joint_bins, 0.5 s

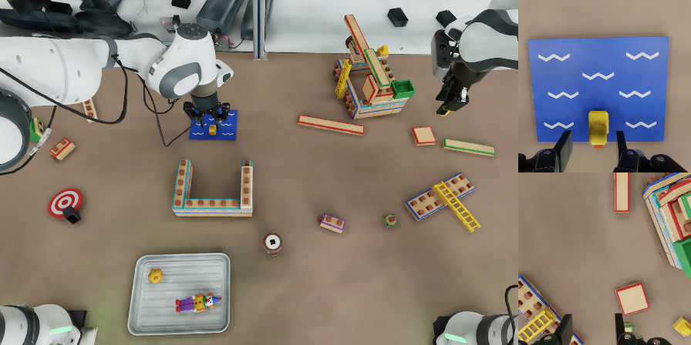R joints 6 6 -1 -118 0 123 -74, 561 -477 241, -1 0 -100, 98 -18 0, 43. L joints -12 51 -27 -83 26 126 -44, 615 162 57, -2 1 -100, -1 -100 -1, 44. Camera 11 -1 904, 45 0 -89, 2 -100 1

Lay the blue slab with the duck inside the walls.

128 128 128 128 128 128 127 127 126 133 131 130 130 132 126 128
